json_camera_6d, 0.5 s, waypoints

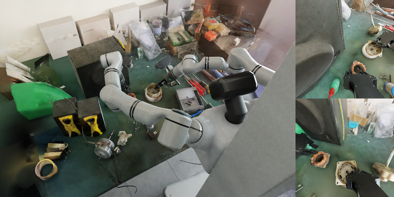R 59 -72 1296, -43 29 86, 67 -54 52, 5. L -130 -37 1215, 10 39 91, 91 33 -24, 29. Camera 1015, 0 -62 -78
{"right": {"position": [0.059, -0.072, 1.296], "rotation": [-0.613, -0.790, -0.035, 0.666, -0.539, 0.515], "gripper": 0.005}, "left": {"position": [-0.130, -0.037, 1.215], "rotation": [0.399, -0.858, 0.324, 0.912, 0.332, -0.243], "gripper": 0.029}}

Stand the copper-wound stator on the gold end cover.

{"right": {"position": [0.060, -0.072, 1.295], "rotation": [-0.610, -0.791, -0.035, 0.667, -0.537, 0.516], "gripper": 0.026}, "left": {"position": [-0.130, -0.037, 1.215], "rotation": [0.397, -0.859, 0.323, 0.912, 0.330, -0.243], "gripper": 0.028}}
